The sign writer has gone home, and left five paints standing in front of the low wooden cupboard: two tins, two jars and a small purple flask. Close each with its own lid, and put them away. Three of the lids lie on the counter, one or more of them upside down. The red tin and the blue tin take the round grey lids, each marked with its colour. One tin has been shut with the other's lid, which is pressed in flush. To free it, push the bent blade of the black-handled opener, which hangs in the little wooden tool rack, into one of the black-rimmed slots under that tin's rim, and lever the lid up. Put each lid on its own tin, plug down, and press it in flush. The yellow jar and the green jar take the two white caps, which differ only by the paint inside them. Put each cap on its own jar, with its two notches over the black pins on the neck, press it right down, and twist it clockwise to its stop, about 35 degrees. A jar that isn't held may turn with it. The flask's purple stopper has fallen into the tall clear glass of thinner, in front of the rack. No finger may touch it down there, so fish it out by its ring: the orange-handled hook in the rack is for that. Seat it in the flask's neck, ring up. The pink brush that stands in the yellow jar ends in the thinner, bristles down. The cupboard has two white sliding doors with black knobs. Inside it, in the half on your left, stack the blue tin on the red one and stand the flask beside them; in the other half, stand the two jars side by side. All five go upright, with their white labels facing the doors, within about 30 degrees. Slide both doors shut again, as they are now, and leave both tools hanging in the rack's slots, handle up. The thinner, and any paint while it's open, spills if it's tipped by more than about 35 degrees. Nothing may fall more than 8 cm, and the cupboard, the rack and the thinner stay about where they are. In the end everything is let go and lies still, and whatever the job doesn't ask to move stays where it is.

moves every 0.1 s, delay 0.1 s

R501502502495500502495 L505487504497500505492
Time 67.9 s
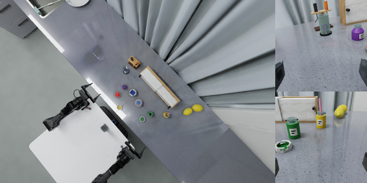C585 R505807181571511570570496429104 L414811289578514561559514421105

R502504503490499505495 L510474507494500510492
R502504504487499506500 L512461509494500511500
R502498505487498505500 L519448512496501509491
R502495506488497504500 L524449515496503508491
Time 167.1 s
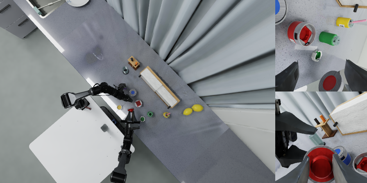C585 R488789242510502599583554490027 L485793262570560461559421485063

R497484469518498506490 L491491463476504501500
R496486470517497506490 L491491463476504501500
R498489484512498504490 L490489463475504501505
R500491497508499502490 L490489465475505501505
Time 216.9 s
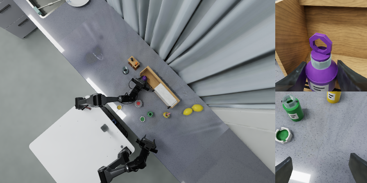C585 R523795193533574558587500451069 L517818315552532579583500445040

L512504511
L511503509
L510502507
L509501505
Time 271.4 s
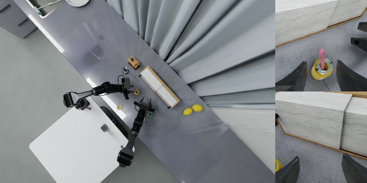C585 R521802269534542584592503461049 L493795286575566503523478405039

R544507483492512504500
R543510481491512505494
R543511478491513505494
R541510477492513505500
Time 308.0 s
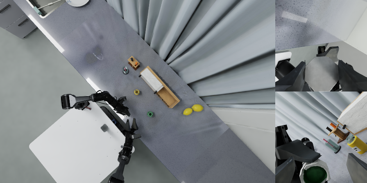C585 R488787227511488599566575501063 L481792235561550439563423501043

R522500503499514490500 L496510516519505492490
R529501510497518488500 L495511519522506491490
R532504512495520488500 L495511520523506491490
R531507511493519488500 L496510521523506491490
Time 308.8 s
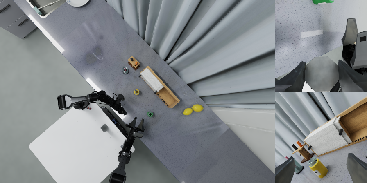C585 R505792230544495590576555466063 L475795241561560449543420457043

R520517505486515489500 L498509525524506491490
R517518504484513490500 L499508526525506491490
R515518503483512490500 L499507526525506491490
R512520502482511491505 L500507527525506491490
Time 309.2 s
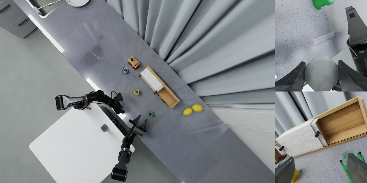C585 R513798231559504581573539444063 L473796244562565456529429436043

R510522501481510491505 L500507528525506491490
R508523500481509492500 L501506529526506491490
R507523499480509492500 L501505529526506492490
R505522498480508493500 L501504529526506492490
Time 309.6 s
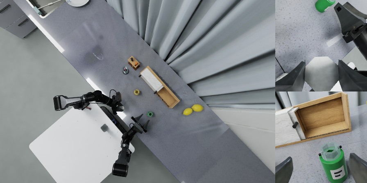C585 R518807231570516569567519428068 L470796249563569464515444419043

R503520498481506494500 L502503529525506492490
R500514499486503496500 L504504525519503494490
R498505499494500498500 L504503526520503494490
R496499500 L504502527521504493490
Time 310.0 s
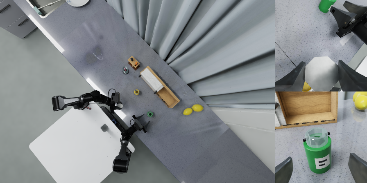C585 R520814229577525558560501420068 L468796252564571471503460408043

R496497501501497499500 L505502525519503494490
R495497502501497499500 L506501525518502494490
R495497502501497499500 L506501525517501494490
R495497502501496499500 L506501525518502494490
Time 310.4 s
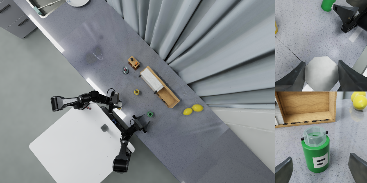C585 R520814229578525558559500420068 L466796255565572476494474404043

R495497502501496499500 L507501524515501495490
R496498502500497499500 L509499523517502494490
R497498501 L509498524519504493490
R498498501 L510497522518503494490
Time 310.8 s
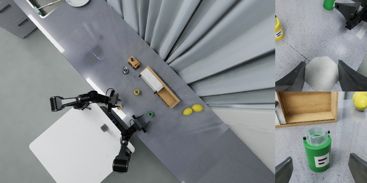C585 R519814229577525559561500420068 L465795258566573481487486402043

R498498500 L510499519513501495490
L510499518509498496490
L511498517507497495490
L511499516506497496490
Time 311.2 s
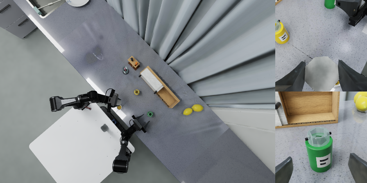C585 R519813229577524560561500421068 L465795259566573483482494402043

L511499516506497496490
L510500513505497497490
L508501510503497498490
L505502506
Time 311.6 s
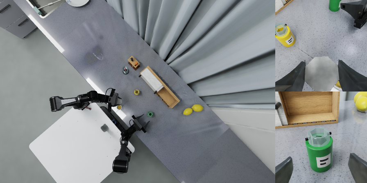C585 R519813229577524560561500421068 L467794262569571487483499401043

L503501503
hold
hold
hold
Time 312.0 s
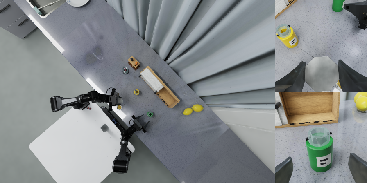C585 R519813229576524560562500421068 L468795263569571489484500401043

hold
hold
R510507508501500500500
R520515516502499500500
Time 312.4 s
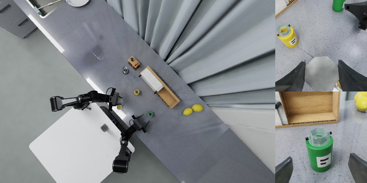C585 R519814230576524560562500421068 L468795263569571489484500401043

R523516519
R520513519
R516510516502499501500
R515509514501500502500
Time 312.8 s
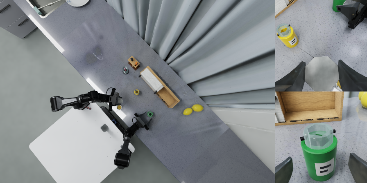C585 R524819234575525561563500422068 L468795263569571489484500401043

R511504509501501500500
R508499504
R505496502502502498500
R505495501502502498500
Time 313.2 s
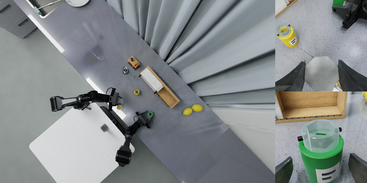C585 R526822237574526561564500423068 L468795263569571489484500401043

R505495501502502499500
R505495501502502499500
R505495501502502499500
R504495501502502499500
R504496500
R504498499
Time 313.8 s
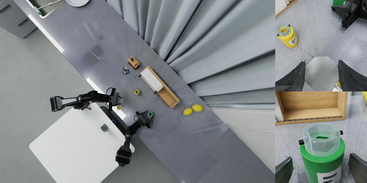C585 R527821237575525561563500423068 L468795263569571489484500401043

R503499499
hold
R500500500501500500460
R500500500500500500460
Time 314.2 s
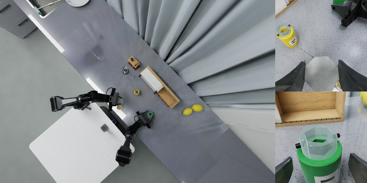C585 R528820237576524561562500422061 L468795263569571489484500401043

R500500500500500500460
R499500500500500500460
R499500500500500500460
R499500500500500500460
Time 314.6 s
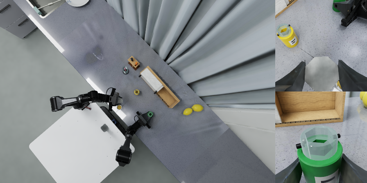C585 R528820237576524560562500422044 L468795263569571489484500401043

R497486502500498500490
R495471503500497500490
R483475512500489500490
R473481522502482499490
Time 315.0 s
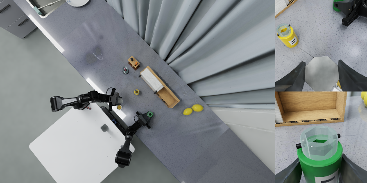C585 R527818237574526561564500423044 L468795263569571489484500401043

R475489521502484499490
R469492523502481499490
R464492524502478498490
R471492519503483499490
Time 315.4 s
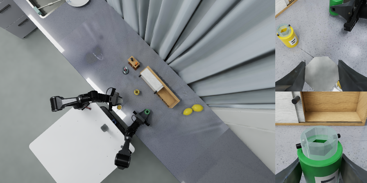C585 R520817244563527573576500435044 L468795263569571489484500401043

R468493517502482499490
R464493518502480499490
R457493518502477499490
R454493517502475499490
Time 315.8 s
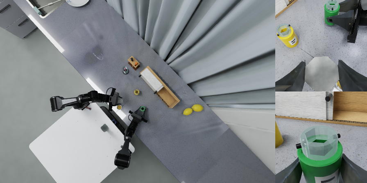C585 R509817250546527585588500453044 L468795263569571489484500401043

R452491514503475499490
R452489512505475499490
R467489507505483500490
R466489504504483500490 L503509493498508501490
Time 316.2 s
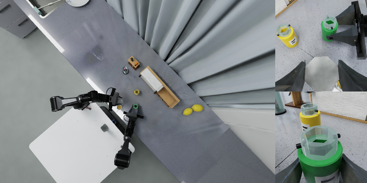C585 R495817254521526594598499478044 L468795263569571489484500401043

R462489504504482500490 L507518485496515502490
R471489502504486501490 L506516486497514501490
R478502501504490500490 L507515484496515499490
R484513501504492499490 L507513485496516497490
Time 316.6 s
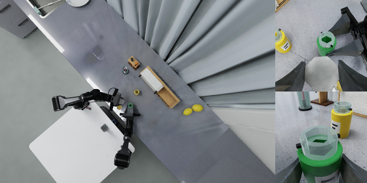C585 R484818255503527596600499497044 L471798261568570480473499404043

R490512501503495500490 L505512486496514498490
R496504501502498500490 L509510485496512497490
R500501501501500501490 L512507484496510496490
R502501500 L514505484496509495490
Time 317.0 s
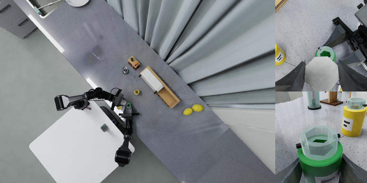C585 R481820256498524597600499503044 L475801259568567471461499408043

R503501501500502502490 L512502485496507495490
R503501500 L509501486497505497490
R503501500 L507501486497504499490
R503501500 L505501485497504500490
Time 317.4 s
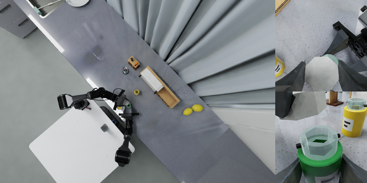C585 R481820256497523597600499503044 L480803258570564469458502409043

R503501500 L504501485497504500490
R502501500 L504501485497503500490
R502501500 L504500484496503500490
L502499485496503500490
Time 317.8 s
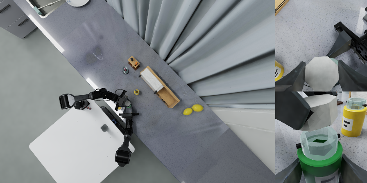C585 R481820256498523597600500502044 L482805257570564469457503410043

L500497486496503500490
L498496487496503500490
L497495488496503500490
L496495488496503500490
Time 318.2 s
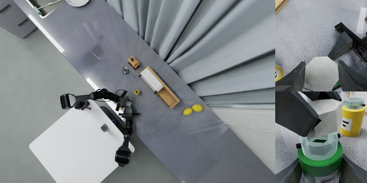C585 R482820256498523597600500502044 L483806257570564469458503409043

L496495488496503500490
L496495488496503500490
L496496489497503500490
L496496491498503500490
L497497494
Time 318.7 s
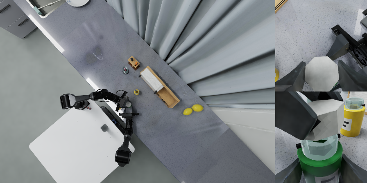C585 R482820256498523597600500502044 L483806255570564467457500410043

L497497497
L498498499
hold
hold
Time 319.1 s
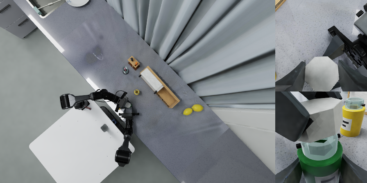C585 R482820256498523597600500502044 L483805254569563465455500411043

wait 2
L499506501500500502490
L497510501501501502490
L498512501
L498514501500500503490
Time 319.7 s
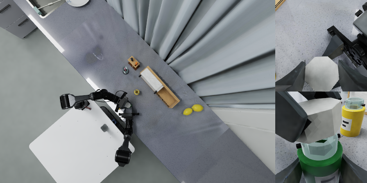C585 R482820256498523597600500502044 L482805253569563465454500411043

L501508502
L503505503499498502490
L503504503
L503504503
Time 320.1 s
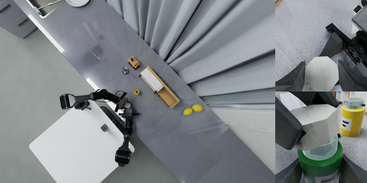C585 R482820256498523597600500502044 L482806253568564465454500411043

L505505502
L508507501501499501490
L508505501
L507503501500498501490
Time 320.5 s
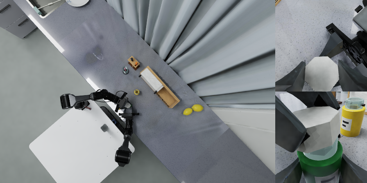C585 R482820256498523597600500502044 L483807253568564465454500411043

L504507503
L502511505
L501513505
L501515506
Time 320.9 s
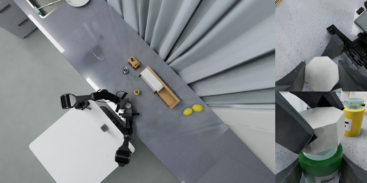C585 R482820256498523597600500502044 L483807253569564465455500411043

L500516505501499503490
L501516502503499507490
L502516499504499512490
L502514501504499511490
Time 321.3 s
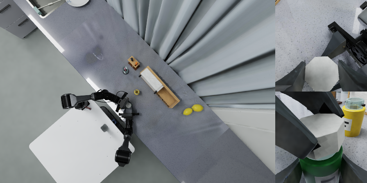C585 R482820256498523597600500502044 L483809253568565466455500411043

L501513501503499508490
L501512501502500505490
L501511501501500504490
L501511501501500503490
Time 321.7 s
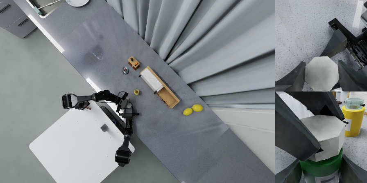C585 R482820256499523597600500501044 L484809253564570468456500410043

L501511502501500503490
L500508502
L500506502
L500506501
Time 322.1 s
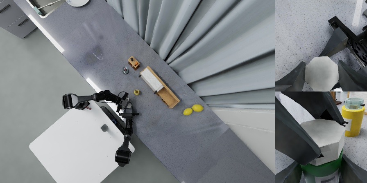C585 R482820256499523597600500501044 L484810253563571468455499411043

L500506501
L500505501
L500505501
L500505501
L500505501
L500505501
L500505501
L500505501
L500505501
R502498501500497500490 L500504502500503501490
R504497502501494501490 L501503503500507500490
R504497502501494501490 L500504503500507500490
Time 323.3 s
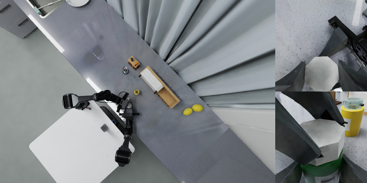C585 R482820256498523597600500502044 L484810253562571467454500411043

R501496502501491500490 L498503501499509500490
R500497501501490500490 L497503501500511501490
R500497501501488500490 L497503500500513501490
R499497501501487501490 L496503499500514501490
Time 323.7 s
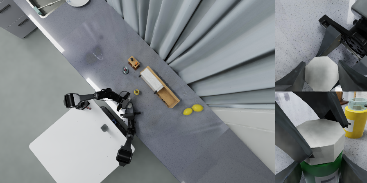C585 R483820256488524596599500512044 L485810253559571461445500416043

R499497500501487500490 L496503500499514500490
R499497500501487500490 L495503499499514500490
R496499499500486500490 L494504498500514501490
R494501497500486499490 L493505497500514502490
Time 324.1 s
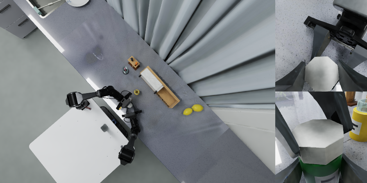C585 R483820256474524594596500527044 L485810253554571454434501425043

R494500497500490499490 L493505497500510502490
R494500498500494500490 L493504498499507502490
R494500498501496499490 L493504498500506501490
R494500498501497499490 L492505498501507501490
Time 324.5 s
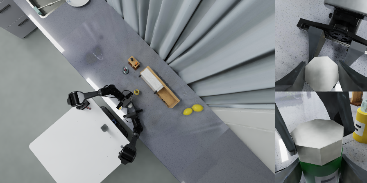C585 R483820256468524591594501533044 L486810253551571451431499428043

R493500498501497499490 L492505498501507501490
R493500498501497498490 L492504498501507500490
R494500498501497498490 L492504498501506500490
R495500498501497498490 L491505498501506500490
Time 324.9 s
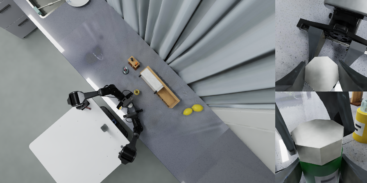C585 R483820256468524591594502533044 L486810253551571450431499428043

R496500498501498499490 L492505498501506500490
R496500498 L492504498501506500490
R496500498 L493504498501505501490
R497500498 L494504498501503501490
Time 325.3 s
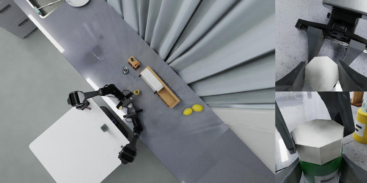C585 R483820256467524591594500534044 L486810253550570449429500430043

R497500498 L495504498
R498500499 L495504499
R498500499 L495504499
R498499499 L495503499
L496504499
L496504499
L496503499
L496503499
L496503499
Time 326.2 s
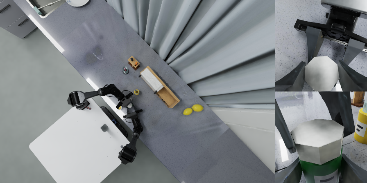C585 R483820256467524591594500534044 L485810253549570449428500431043

L496504499
L496504499
L496503499
L496503500501501502514
L496504500501501502513
L496504500501500502511
R508500503499503500490 L505491500498495499500
R512500505499505500490 L509482499496493497500
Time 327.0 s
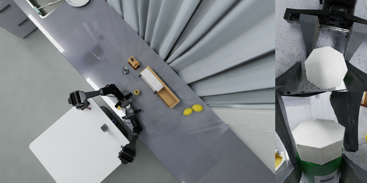C585 R479820255461523589592499540044 L481816253542575448423499436055

R512500505499505500490 L509483499497494497500
R510500504500504499490 L508484499497495496500
R509500504500504499490 L507487500498497496500
R508500503500503500490 L499481506500498497500
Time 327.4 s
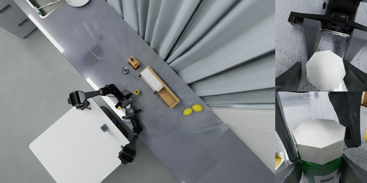C585 R479820255462523589592500539044 L482814253544573448426498433055

R506501502 L492475512
R516496510500508500490 L488472515
R528491518500515500490 L486475516501500500500
R528490518500516500490 L488483512
